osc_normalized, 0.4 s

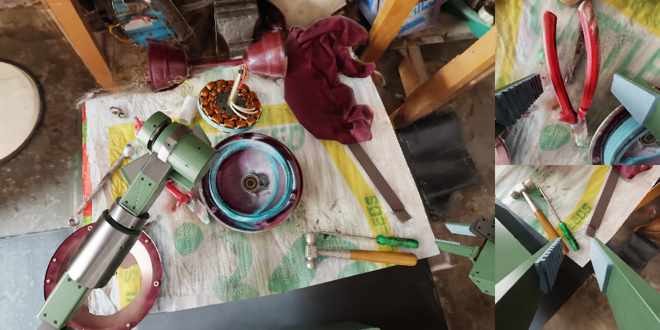R 337 -323 129, 30 31 -90, 71 -70 0, 33. L 534 172 39, 12 6 -99, 47 -88 1, 86. Camera 287 72 743, 34 -7 -94, -11 -99 4

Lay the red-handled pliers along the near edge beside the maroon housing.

[0.000, 0.000, 0.000, 0.000, 0.000, 0.000, 0.22, 0.012, 0.010, -0.125, 0.000, 0.000, 0.000, -1.00]
